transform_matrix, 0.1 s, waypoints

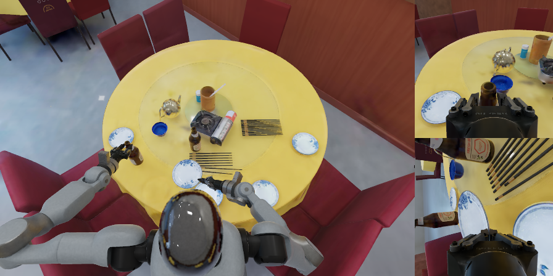R 381 16 128, 43 74 -52, -27 -44 -86, 3. L 543 390 250, 85 -18 -50, -20 -98 1, 35. Camera -95 -38 1352, 52 0 -86, -2 -100 -1
right matrix: 0.864 -0.265 0.427 0.381 -0.503 -0.445 0.741 0.016 -0.007 -0.855 -0.518 0.128; gripper: 0.003
left matrix: 0.490 -0.199 0.849 0.543 -0.093 -0.980 -0.176 0.390 0.867 0.007 -0.498 0.250; gripper: 0.035

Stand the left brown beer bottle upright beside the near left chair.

right matrix: 0.863 -0.264 0.430 0.383 -0.505 -0.442 0.742 0.016 -0.006 -0.857 -0.515 0.130; gripper: 0.000
left matrix: 0.494 -0.171 0.852 0.517 -0.089 -0.985 -0.147 0.425 0.865 -0.003 -0.502 0.213; gripper: 0.000
